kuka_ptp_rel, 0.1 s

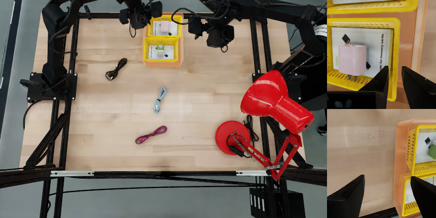R joints -33 92 72 -53 -10 -120, 169 -148 150, 2 33 -94, 2 94 33, 50. L joints 43 123 97 -50 13 131, 287 81 83, 0 -33 -94, 2 94 -33, 15. Camera -312 15 953, 22 -1 -97, 0 -100 1

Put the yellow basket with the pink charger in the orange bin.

R: GRIP(49.6)
L: PTP_REL {A1 1.41, A2 -2.72, A3 -1.54, A4 -1.49, A5 0.35, A6 1.32}
L: GRIP(30.6)
